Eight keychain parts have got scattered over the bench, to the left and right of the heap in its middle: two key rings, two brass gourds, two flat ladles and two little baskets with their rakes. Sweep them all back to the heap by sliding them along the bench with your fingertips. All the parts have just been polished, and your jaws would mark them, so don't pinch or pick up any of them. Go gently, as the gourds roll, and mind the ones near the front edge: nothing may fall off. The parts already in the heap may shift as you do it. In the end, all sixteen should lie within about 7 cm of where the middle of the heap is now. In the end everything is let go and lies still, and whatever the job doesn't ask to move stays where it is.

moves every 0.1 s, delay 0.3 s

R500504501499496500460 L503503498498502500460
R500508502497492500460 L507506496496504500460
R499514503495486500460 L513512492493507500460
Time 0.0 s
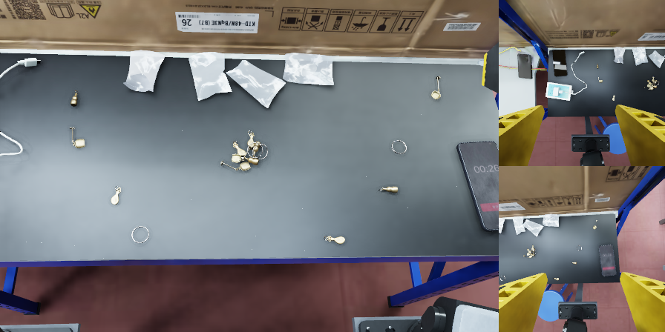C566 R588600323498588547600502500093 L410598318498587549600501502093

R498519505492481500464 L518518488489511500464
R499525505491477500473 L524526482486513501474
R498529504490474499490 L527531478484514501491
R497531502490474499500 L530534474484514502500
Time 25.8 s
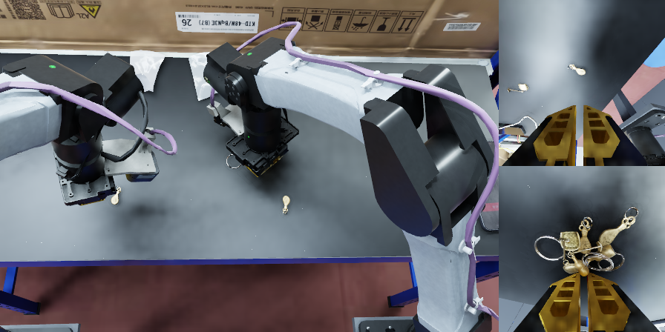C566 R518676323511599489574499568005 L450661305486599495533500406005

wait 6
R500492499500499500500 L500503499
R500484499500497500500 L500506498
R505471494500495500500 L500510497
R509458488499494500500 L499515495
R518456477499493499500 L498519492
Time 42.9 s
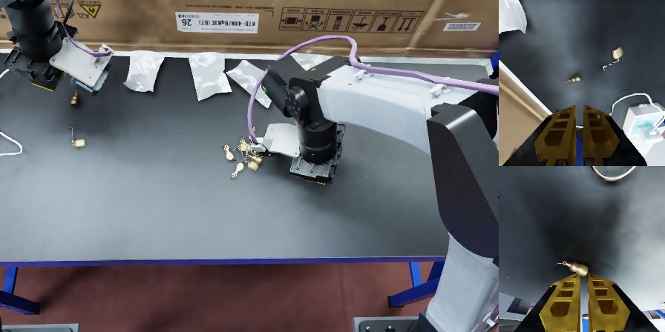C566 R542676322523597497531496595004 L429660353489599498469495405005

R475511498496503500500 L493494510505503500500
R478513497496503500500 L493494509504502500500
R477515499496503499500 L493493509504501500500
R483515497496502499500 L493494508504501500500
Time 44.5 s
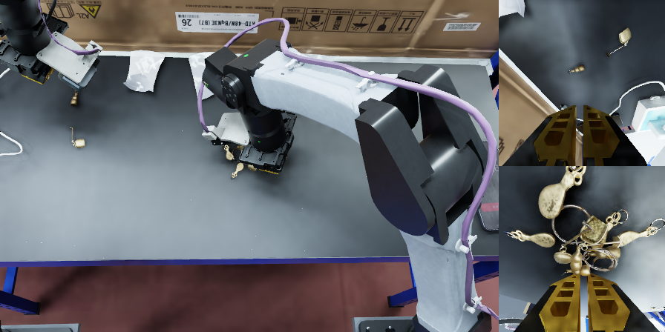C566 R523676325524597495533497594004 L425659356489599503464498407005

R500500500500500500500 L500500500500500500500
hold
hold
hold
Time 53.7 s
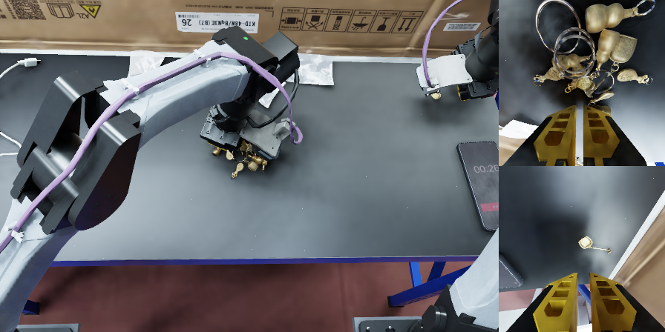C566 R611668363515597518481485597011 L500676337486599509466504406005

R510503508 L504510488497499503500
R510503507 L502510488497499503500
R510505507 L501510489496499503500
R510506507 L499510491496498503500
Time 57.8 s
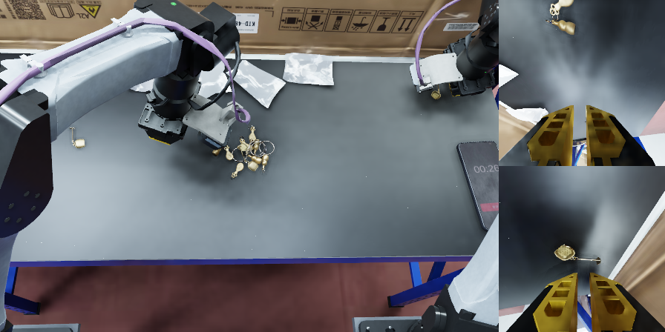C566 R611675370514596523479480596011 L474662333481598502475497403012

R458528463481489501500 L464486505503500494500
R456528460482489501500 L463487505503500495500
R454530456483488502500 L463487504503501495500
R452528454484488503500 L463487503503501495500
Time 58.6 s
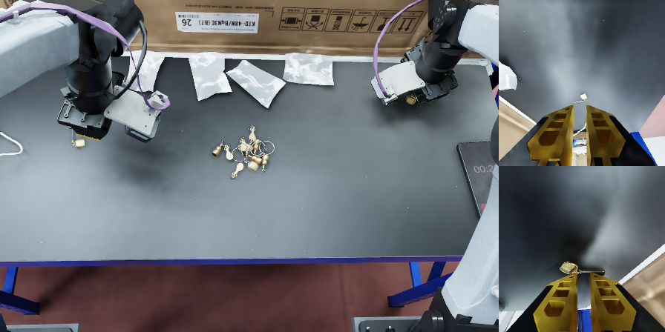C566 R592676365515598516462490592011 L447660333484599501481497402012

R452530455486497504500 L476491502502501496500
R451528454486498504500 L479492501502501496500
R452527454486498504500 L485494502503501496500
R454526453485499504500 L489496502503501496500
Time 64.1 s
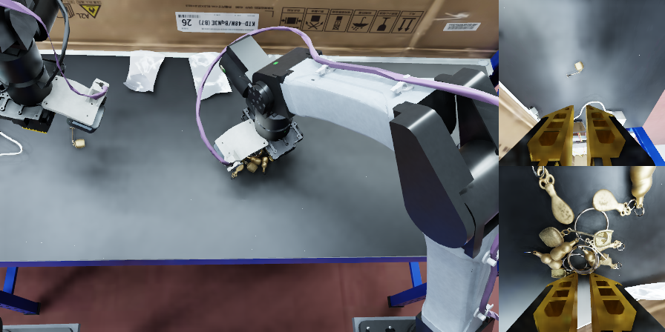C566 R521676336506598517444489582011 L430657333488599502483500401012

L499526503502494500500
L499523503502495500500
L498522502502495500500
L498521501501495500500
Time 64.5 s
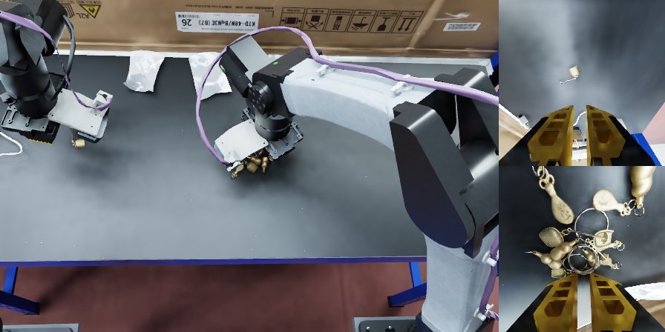C566 R521676336506598517444489582011 L430663332488599500486498401012

L498521501501495500500
L498520500501495500500
L498520500501495500500
L498517500500495500500
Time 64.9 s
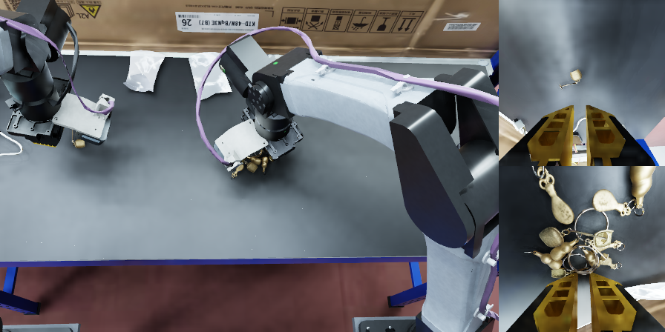C566 R521676336506598517444489582011 L430667332488599501488500401012

L498514500500496500500
L498512500500496500500
L498510500501497500500
L498510500501497500500
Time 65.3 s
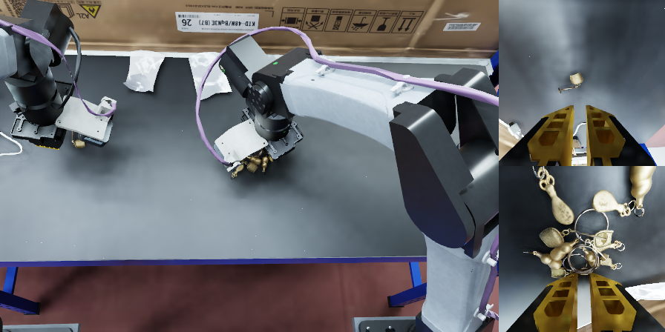C566 R521676336506598517444489582011 L430669332488599501490500401012

L498510500501497500500
L498509499
L499506499
L499503500
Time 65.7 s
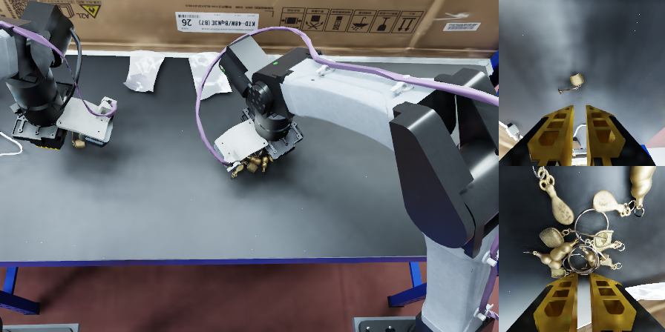C566 R521676336506598517444489582011 L430670332488599501491500400012

hold
hold
hold
hold
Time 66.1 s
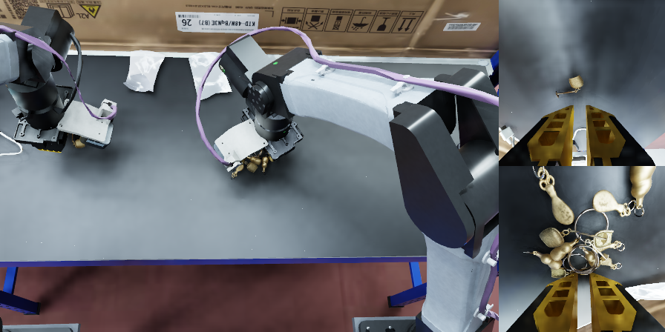C566 R521676336506598517444489582011 L430672332488599501493500400012

hold
R500495499499502500500 L501504499
R501491499499503500500 L502508500499499501500
R502484499499505499500 L503511502
R504478499498507499500 L504511503500498501500
R509471497498509499500 L503509503
R515466495498510498500 L502507503
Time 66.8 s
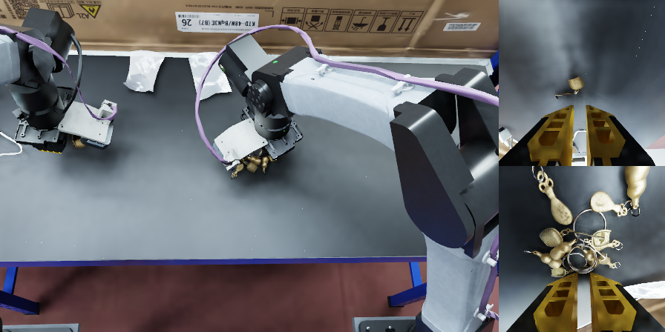C566 R521675336506598517445489583011 L430674332488599500494500400012

R528466491498510498540 L502504502
R537463490498511499540 L502502502
R532471493499508499540 L502500502
R541479490498509499540 L506499503
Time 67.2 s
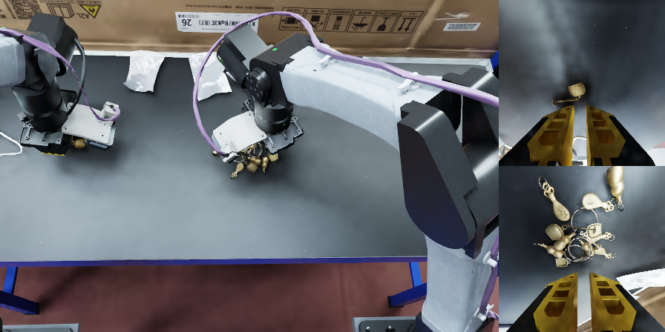C566 R522671335508599514450492586020 L430676332488599499496499400012

R546488485496509498533 L510497503
R539492485496507497514 L510496503
R540485487498508498500 L517496503
R540482488499508499500 L522495504
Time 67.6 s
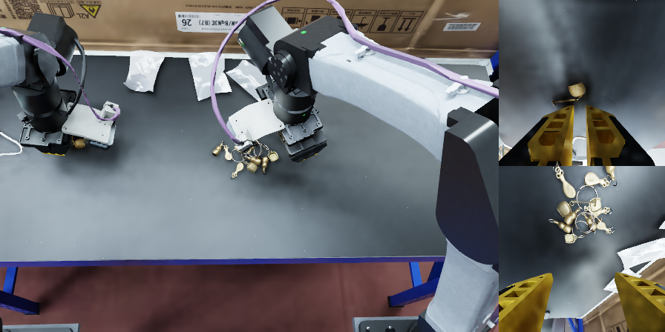C566 R529663334508599514457491590084 L430676332488599499497499400012

R535485488498506499500 L519496504
R539485488498507499500 L524496505
R541486486497507499500 L528496504
R535491485497505498500 L524496503
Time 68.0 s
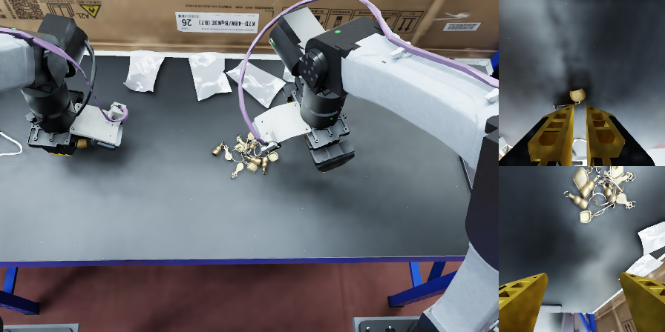C566 R539660332510599511464493593092 L433676332488599500497500400012

R538488485497505498500 L529497501499502501500
R540487484497505498500 L532497500499502501500
R535491485497504498500 L527497500
R539489484497504499500 L531496498499503501500
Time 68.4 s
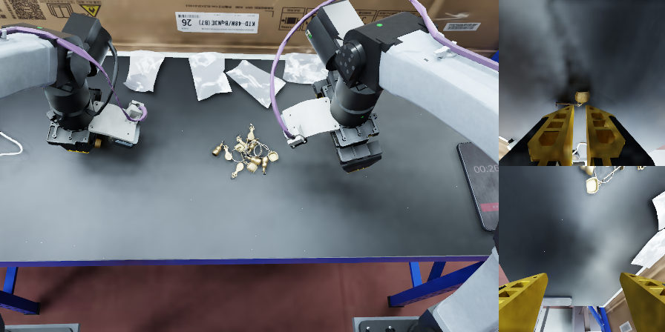C566 R548657331510599510472494596092 L440676334487599502496501400012

R539488483496504499500 L533495497498503501500
R543487481495506499500 L540496498498504501500
R543486481496507499500 L543496497498504501500
R537488480495506499500 L542497494498503501500
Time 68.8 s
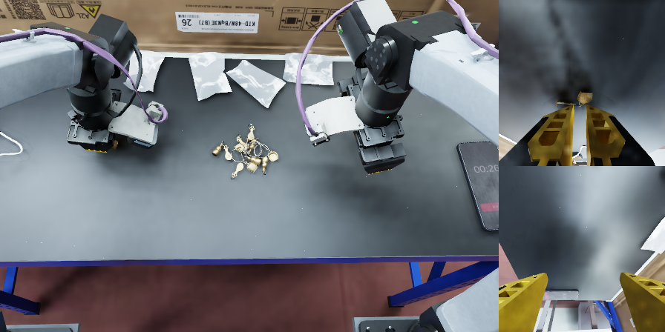C566 R556654329511599508478494597092 L447676334487599503494502400012

R533490480495506499500 L541497493498503501500
R528492482495505499500 L540498492498503501500
R525493483495504499500 L541498492498504501500
R520494485496502500500 L541497491497504501500
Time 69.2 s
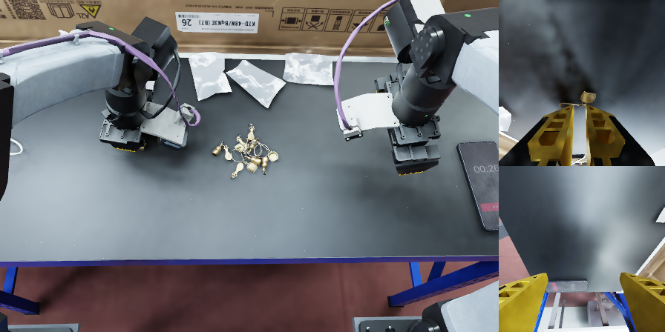C566 R569650327512599505488496599092 L460676335486599504489502401012

R516494487 L541497490497504501500
R511494489 L541498489497503501500
R508495489 L540498488497503501500
R507496490 L540499488497503502500
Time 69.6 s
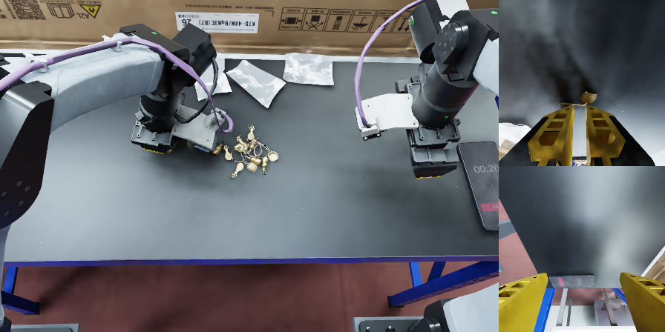C566 R575649325513599502494499600092 L473676335486599505485503401012

R507496490 L539499487497504502500
R507498490 L527498488497503502500
R507499490 L523499488497503502500
R506500491 L520498488497502502500
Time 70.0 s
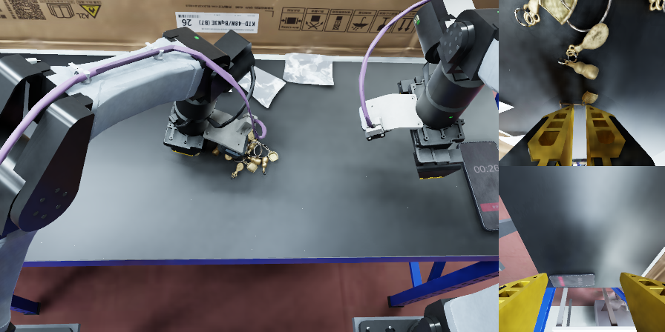C566 R576649325512599501493499600092 L485676334486599506481503402012

R505502492 L522498490497502502500
R505503492 L518498489497502501500
R505504493 L515499489497502501500
R504504494 L513499489497502501500
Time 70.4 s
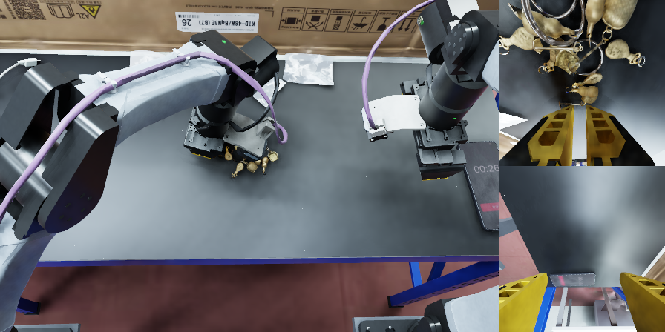C566 R576649324512599502493499600092 L493676334485599506479503402012

R504503495 L514499490497502501500
R504503496 L515499490498503501500
R504504497 L513499490498503501500
R504503499 L512499490498502502500
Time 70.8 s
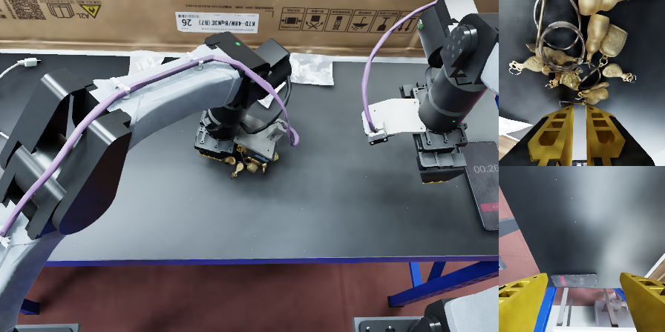C566 R577650323512599500493501600092 L496676333485599506478502402012

R504503500 L512499491498502502500
R504503501 L511499491498502501500
R504503501 L508499491498502501500
R504505501 L506499491498502501500
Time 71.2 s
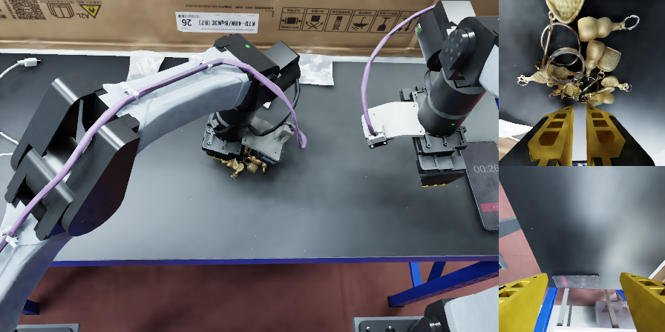C566 R577651322512599499493502600092 L499676332485599506477503403012

R504505502 L505500492498502501500
R504506502 L505500492498502501500
R500500500500500500500 L500500500500500500500
R500500500 L500500500
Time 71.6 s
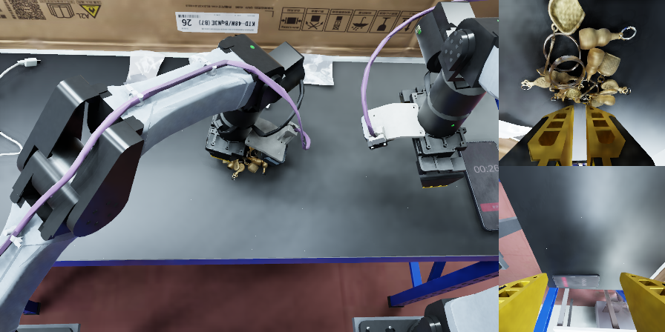C566 R577651322512599498493503600092 L500676332485599506477503403012

hold
hold
hold
hold
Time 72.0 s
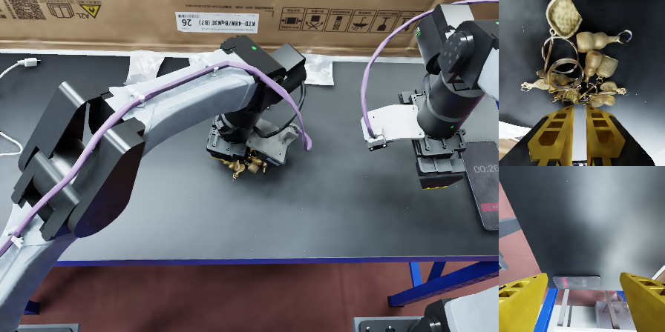C566 R577652322512599498493503600092 L501676332485599506477502403012

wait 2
L499492501500499500500
L498483500500498500500
L494468499499496499500
L489454499499495499500
L472446495500494499500
L455440491501494498500
L445445490501494498540
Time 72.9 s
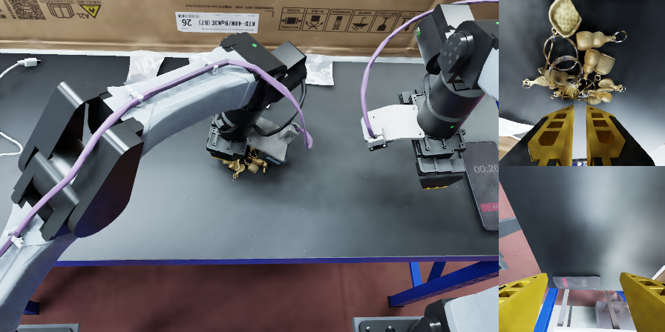C566 R577652322512599498493503600092 L500674331485599505478501402012

L446456492502495497540
L454471493502497497540
L458482492501499497540
L462482496503499496533
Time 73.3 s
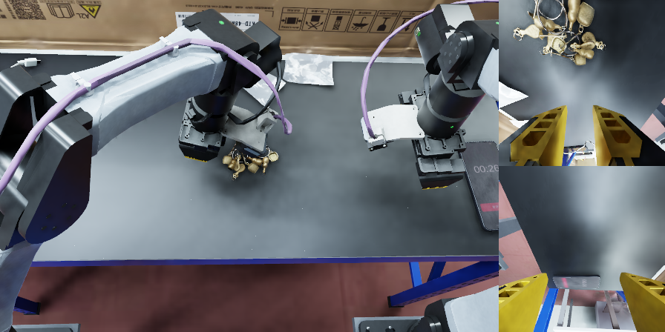C566 R577652322512599498493503600092 L488662328484599502486499401040

L464479499505499495514
L463476500506499494500
L462476499506500495500
L463477498506500495500
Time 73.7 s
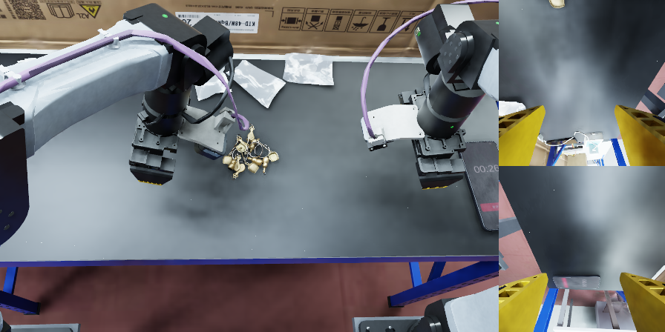C566 R577652322512599498493503600092 L472660323482598496492495400092

L464479498505501496500
L468480499505501496500
L472482499505501496500
L480484500505502497500
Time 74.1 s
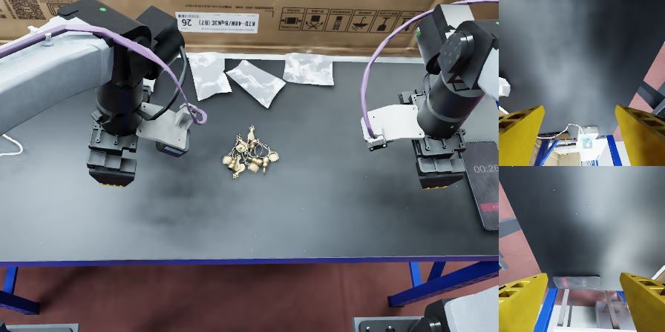C566 R577652322512599498493503600092 L459656321484599496497496400093

L484485500505502497500
L486486500505502497500
L486487500504501497500
L488486501505501497500
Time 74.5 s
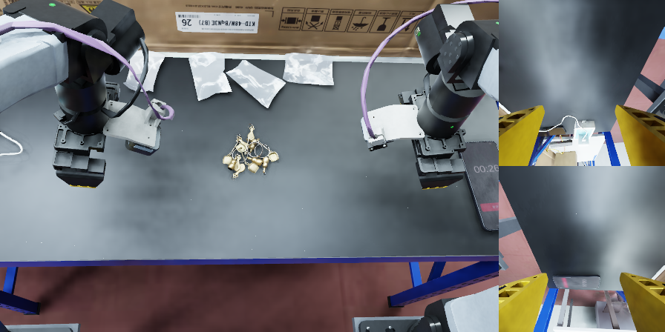C566 R577652322512599498493503600092 L451654320485599496499496400093

L490487501505502497500
L492488500504502498500
L492488500504502498500
L491488500504502498500
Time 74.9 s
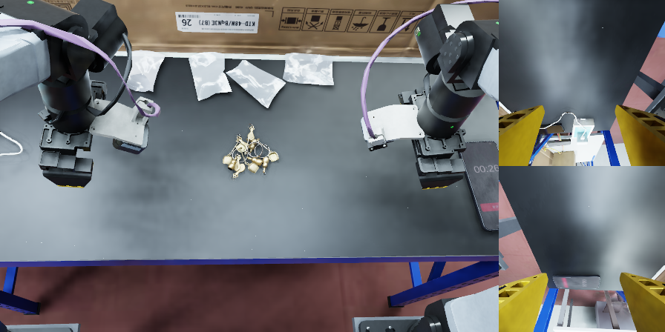C566 R577652322512599498493503600092 L446653319486599496501496400093

L490488499504502498500
L492488499504502498500
L495489500504502498500
L497490500504502498500
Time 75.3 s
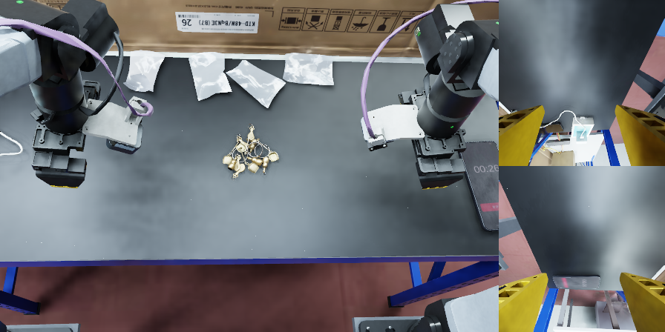C566 R577652322512599498493503600092 L444652319486599496501496400093

L497490500504502498500
L497490500504502498500
L498489501504502498500
L499490502504502498500
L500495501503501499500
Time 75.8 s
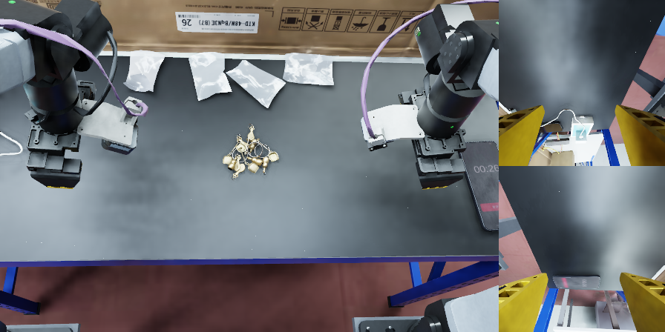C566 R577652322512599498493503600092 L443652318486599496501496400093

hold
hold
hold
hold
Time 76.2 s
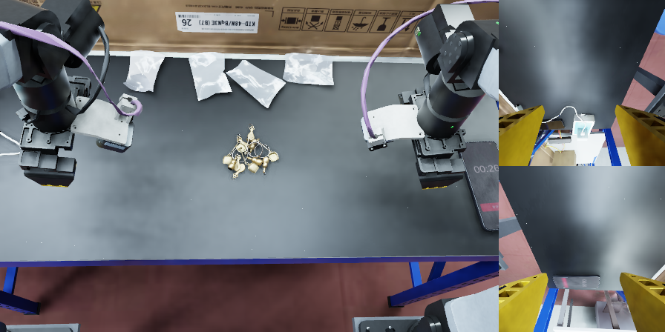C566 R577652322512599498493503600092 L443649319488599500500500400093

hold
hold
hold
hold
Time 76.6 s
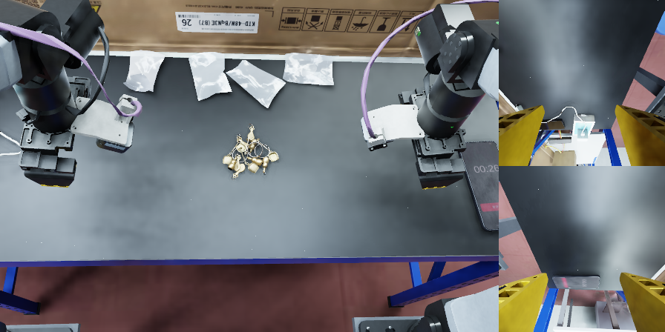C566 R577652322512599498493503600092 L443650319488599500500500400093

hold
hold
hold
hold
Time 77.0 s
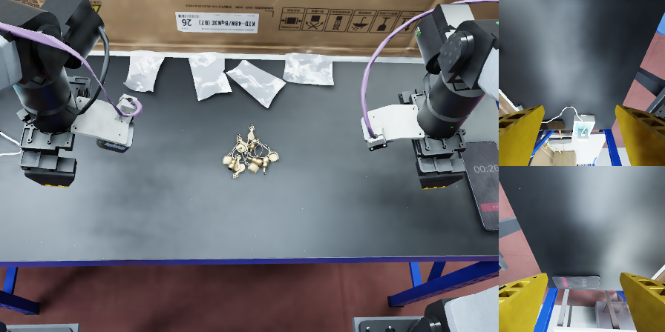C566 R577652322512599498493503600092 L443650319488599500500500400093

hold
hold
hold
hold
